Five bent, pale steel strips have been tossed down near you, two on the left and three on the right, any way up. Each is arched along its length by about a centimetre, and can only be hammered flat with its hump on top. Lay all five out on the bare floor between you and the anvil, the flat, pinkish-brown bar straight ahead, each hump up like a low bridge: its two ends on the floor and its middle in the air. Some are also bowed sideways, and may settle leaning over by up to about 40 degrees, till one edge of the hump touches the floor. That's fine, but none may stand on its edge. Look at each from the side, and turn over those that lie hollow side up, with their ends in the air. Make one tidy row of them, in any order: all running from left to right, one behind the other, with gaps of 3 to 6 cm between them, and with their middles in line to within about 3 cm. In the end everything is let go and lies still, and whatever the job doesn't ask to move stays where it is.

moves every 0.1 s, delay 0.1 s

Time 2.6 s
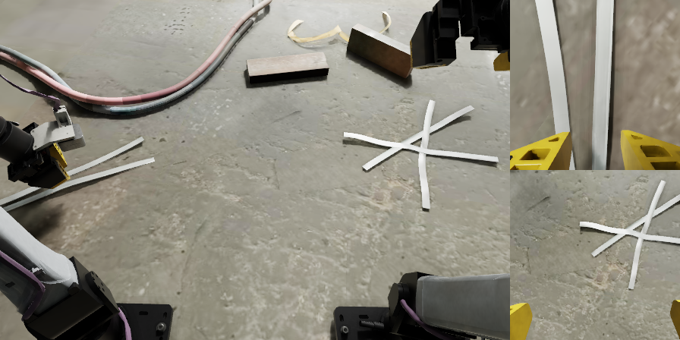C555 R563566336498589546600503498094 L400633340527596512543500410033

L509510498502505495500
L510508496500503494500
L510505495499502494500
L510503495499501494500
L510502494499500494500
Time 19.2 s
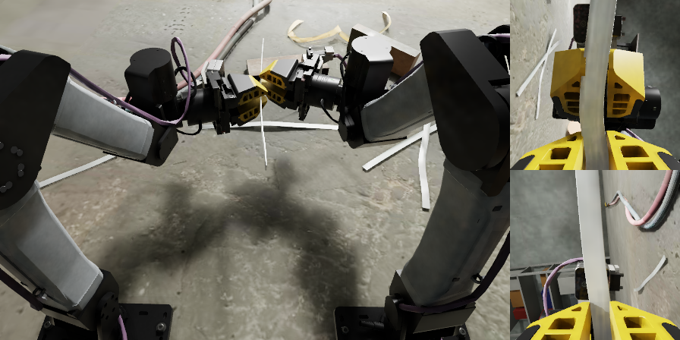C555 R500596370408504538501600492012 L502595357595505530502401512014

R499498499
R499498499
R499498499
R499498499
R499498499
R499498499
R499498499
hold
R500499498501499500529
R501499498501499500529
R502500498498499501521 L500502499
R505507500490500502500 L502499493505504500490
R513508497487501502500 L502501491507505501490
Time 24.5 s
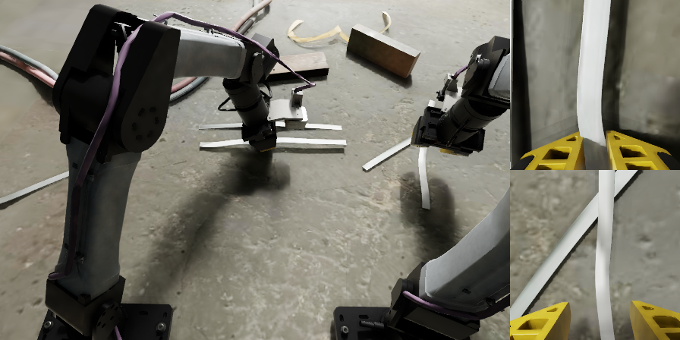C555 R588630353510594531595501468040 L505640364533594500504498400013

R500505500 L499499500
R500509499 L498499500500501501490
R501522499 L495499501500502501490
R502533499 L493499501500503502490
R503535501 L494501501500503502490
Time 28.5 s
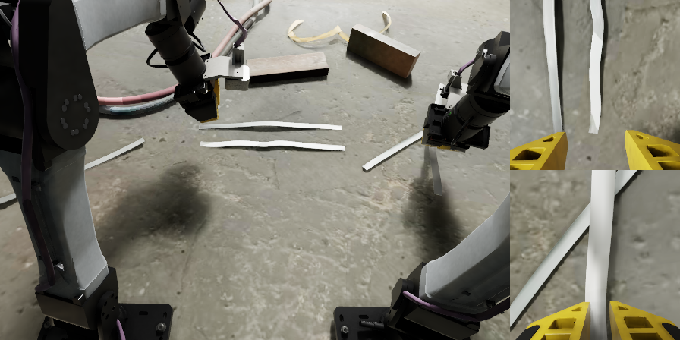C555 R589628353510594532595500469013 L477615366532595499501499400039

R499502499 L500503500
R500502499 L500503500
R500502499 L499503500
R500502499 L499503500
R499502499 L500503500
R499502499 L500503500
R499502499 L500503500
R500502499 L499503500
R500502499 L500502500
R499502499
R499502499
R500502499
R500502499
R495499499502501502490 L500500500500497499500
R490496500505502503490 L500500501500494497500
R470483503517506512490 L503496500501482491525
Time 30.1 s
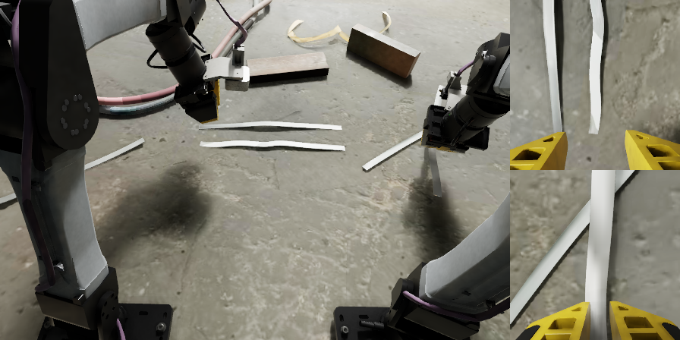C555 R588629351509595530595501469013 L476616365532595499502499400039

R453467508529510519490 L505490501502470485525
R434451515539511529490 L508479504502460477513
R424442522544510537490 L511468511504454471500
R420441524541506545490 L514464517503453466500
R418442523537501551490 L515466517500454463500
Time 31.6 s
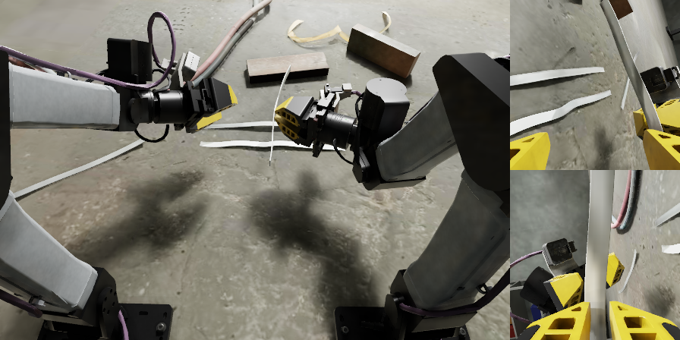C555 R502604358408504540500600490012 L485607363584535540546414479064

R489466494511489508490 L509461507484500463500
R496478498509495505490 L508466504482503465500
R498487500506497503490 L507467502484505471500
R499490502506498502490 L506469500487506476500
R499491502506499501490 L506473500494505483500
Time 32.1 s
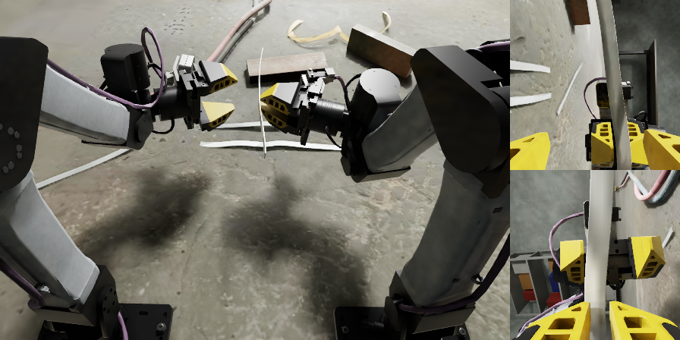C555 R499598356405496531494600494012 L488600365593511534509401506064

R499491503506499501490 L506478501498503489500
R499492503505500501490 L516483506502502494500
R500495502504500501490 L525486510504501497500
R500498501 L534488514505500498500
L535488518506498498500
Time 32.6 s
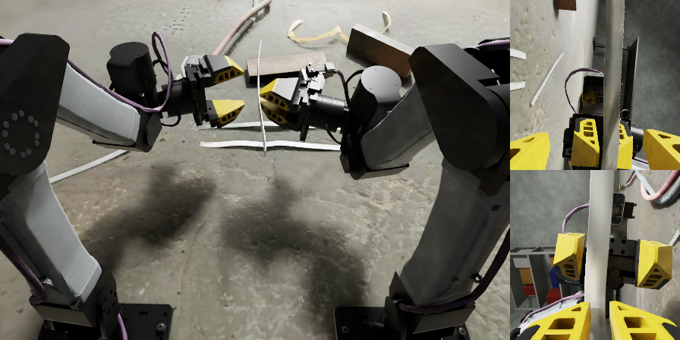C555 R499596356405494530493600500012 L495598365596506529502401513064

L524487518506497498500
L514487516506496499500
L505486513507496499500
L502487511506496499500
L502489509506497499460
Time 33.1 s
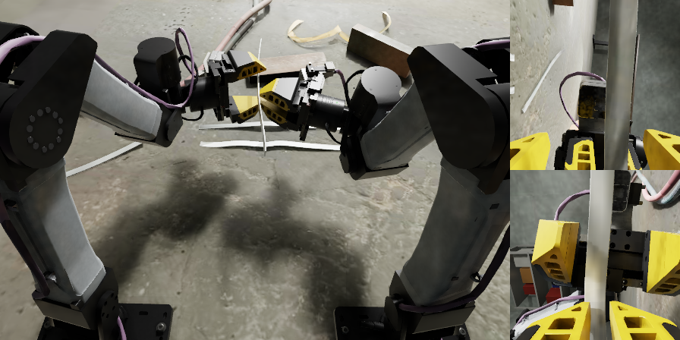C555 R499595356405493530493600500013 L501598368595505530502401513064

L503489509506497499460
L503489508506498499460
L502492507504498499475
R500496500 L502494505503498499487
R500497499 L502494505503498499488
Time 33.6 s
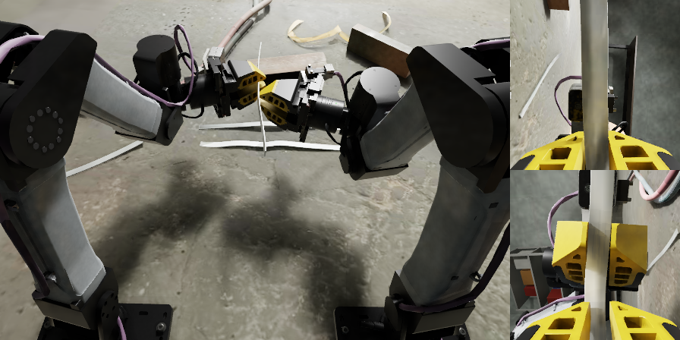C555 R499596357405494530493600498013 L501597368595504530501401510013

R500497499 L502494505503498499488
R500497500 L502494505503498499490
R500497500 L502494505503498499490
R500497500 L502495505503498499490
R500498500 L500496504
L500496504
L499497504
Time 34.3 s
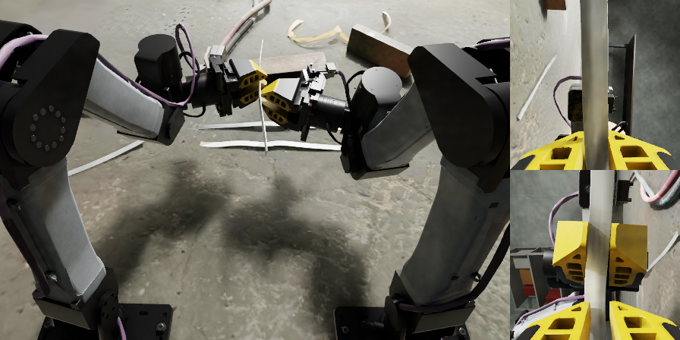C555 R500596357405494531493600500013 L502596369595503530501400508013

L499498504
L499498503
L499498503
L499499503
L499499503
L499499503
L499499503
L499500502
L499500502
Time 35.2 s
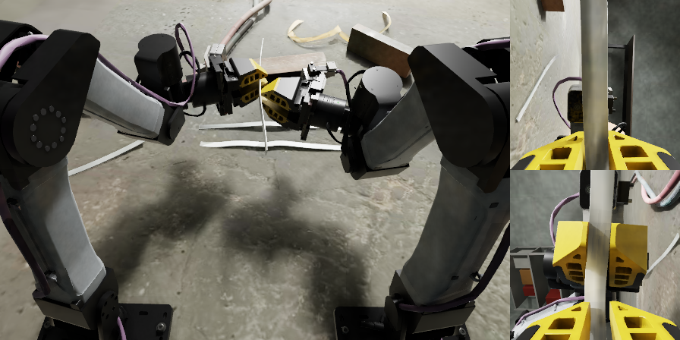C555 R500596357405493532493600501013 L502595369595502531500400507013

L499500502
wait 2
R499501498
R499501498
R499501498
R499501498
R500501498499499500528
R501501498499499500528
R502501498499499500521
R506502501 L503501489499507500490
R516504500 L504501486499509501490
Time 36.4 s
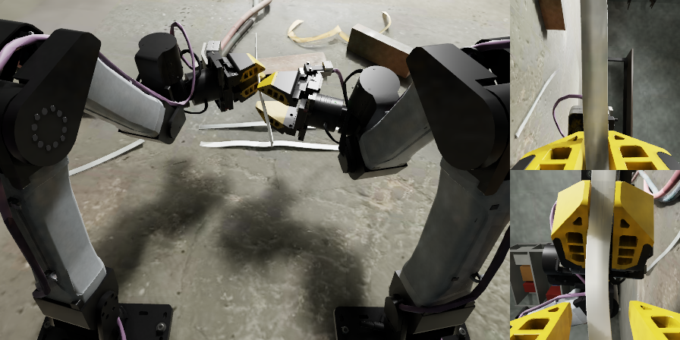C555 R498595356405493529493600501039 L501595373592502539500400507013

R524505499498503499500 L504501487500508501490
R541510499496510498500 L505501485503507505490
R556514503495517497500 L506500485507505509490
R568522510491527492500 L506499483514503517490
R572529517487535487500 L508494480521503524490
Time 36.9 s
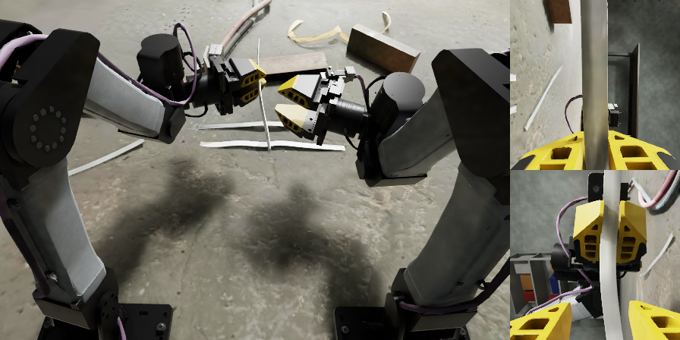C555 R512596355409496541495600498039 L502598370593508535507400505013

R575535521483540481500 L509494478525504530490
R578544524479542477500 L508499480526506534490
R581556523473542473500 L506510482526509538490
R584563522468541470500 L504519481525512540490
R586560519465537466500 L502531478525517542490
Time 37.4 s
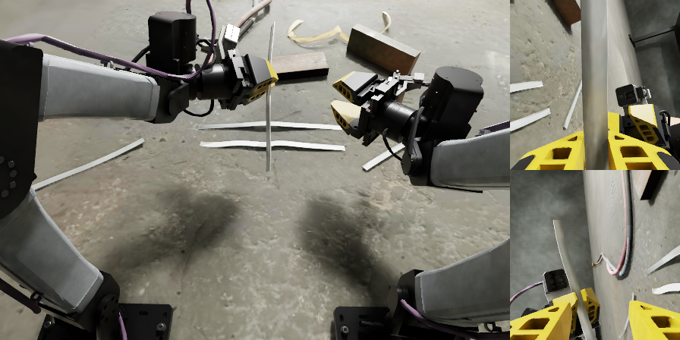C555 R538602363441524577515597481039 L507596365588532534542414471013

R588557515463534463500 L502538476524521543490
R589556509459529461500 L501541475524527544490
R590560504455525461500 L501543476524531544490
R590565498449521462500 L500547477522536543490
R591564491446517462500 L498552475519540543490
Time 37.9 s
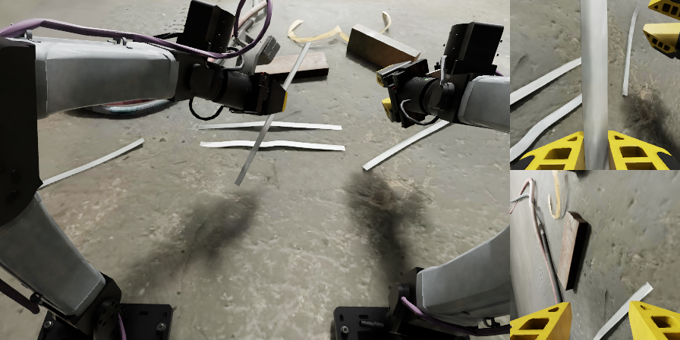C555 R567612376489568573539570440039 L511608359573564525560457433013

R587558486445512465500 L496551474516545542490
R584552482444508467500 L496548473514549541490
R567544475452505475500 L495544474511549537490
R551537469460503482500 L493543474508548533490
R532529464470502490500 L489543477503536524490
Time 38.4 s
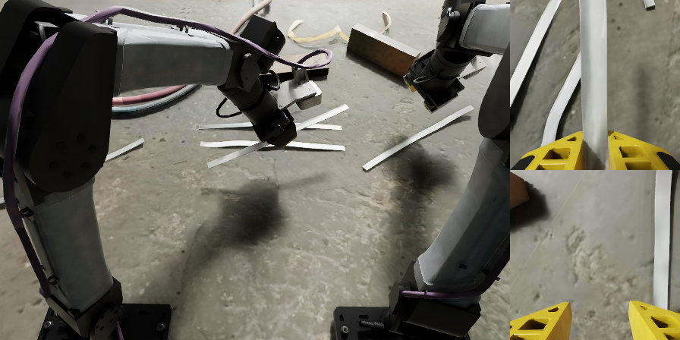C555 R592625382524591533549518414039 L514624353546588508524496403013

R522522469478502494500 L488542481500524517490
R516519475484502497500 L488537485498513510490
R514518479488502498500 L491533488498508506490
R514518483489503499500 L494525489497505504490
R514518484490503499500 L496519490497503502490
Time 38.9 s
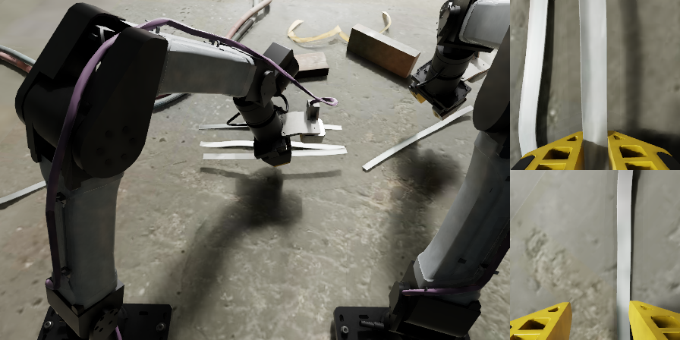C555 R595626377528593523550506413039 L511637351535594503505501400013

R512516486491503499500 L497512491497502502490
R507510490494501499500 L497508490497502501490
R502503496 L496508489496501502490
L496508488495501502490
R500499502 L495508487495501502490
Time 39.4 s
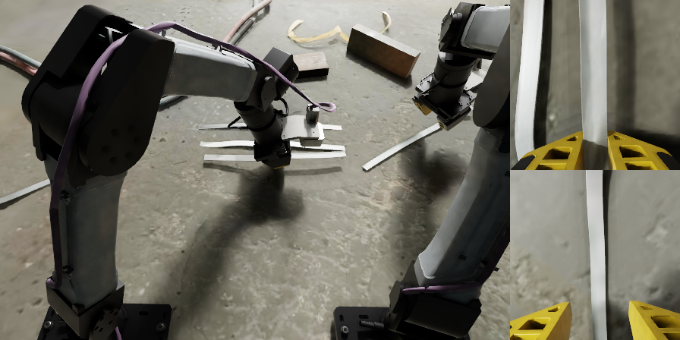C555 R598630373530594514548498412039 L511638352535594504504503400013

R499499502 L496508488495501502490
R499499502 L497506490496501502490
L499503493497501501490
L499501495
L499501497
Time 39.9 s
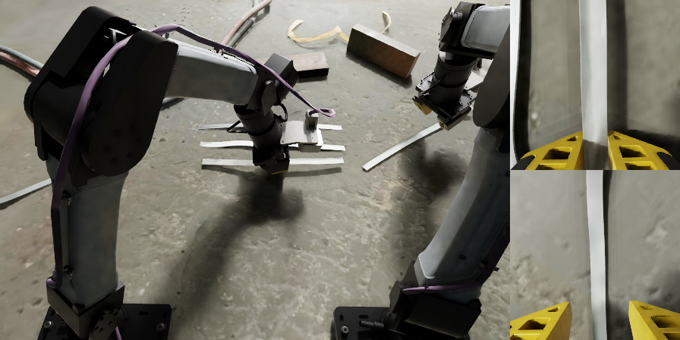C555 R598630373530594514548498412039 L510639349533594501503500400013

L500500498
hold
hold
hold
hold
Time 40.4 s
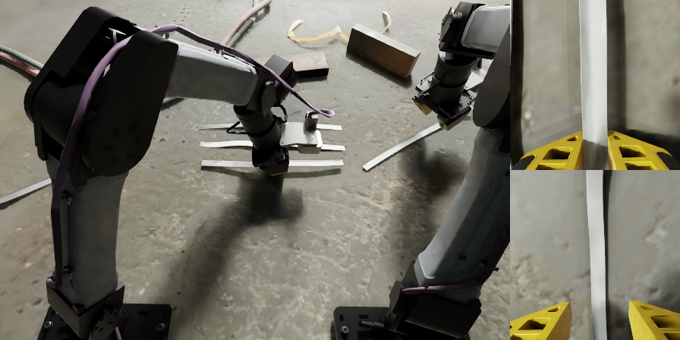C555 R598630373530594514548498412039 L510639348533594500503499400013

hold
R500504501 L499501501
R500508501 L499503501
R500522501501501501500 L498504501500500501528
R499536500 L498506501500501502528
R498541497 L498505501501500502522
R497538496 L498504502
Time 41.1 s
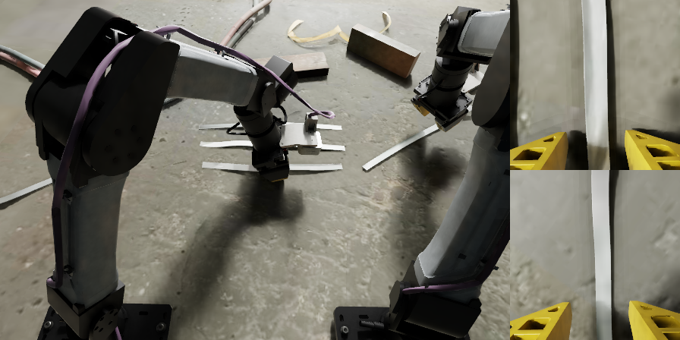C555 R598637374530594515548498412039 L510641348533595499502498400039

R498524499 L499501502
R499513501 L499499502
R499508500 L499487502
R498509497 L498474502
R497509495 L493460503
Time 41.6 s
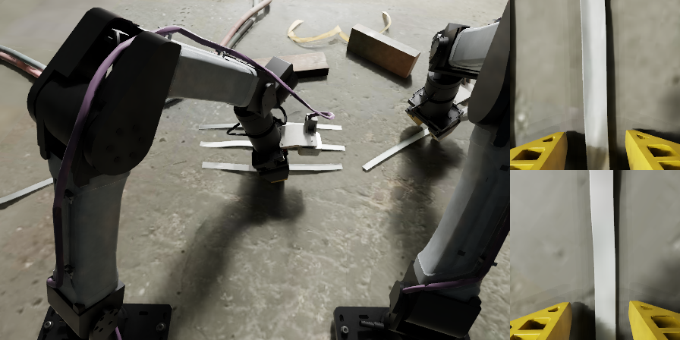C555 R598640375530594516548500412039 L510640347531595497502496400040

R497510494 L488448505
R497508495 L473445506504500499500
R498505498 L459449507504500499500
R498506497500501501461 L445456506
R498506497499501501461 L441463502
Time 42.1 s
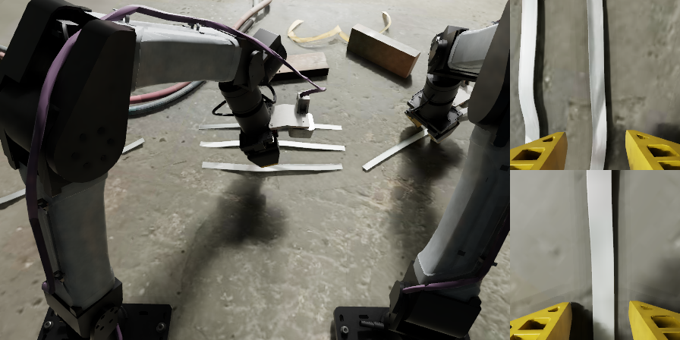C555 R598641375531594516548500412017 L500625350532595500503499400040

R497506496499500501484 L447470495
R497506496498500501488 L454473492
R497506496498500501488 L470480492500503500500
R497506496498500501488 L482485493
R498505496 L492490494
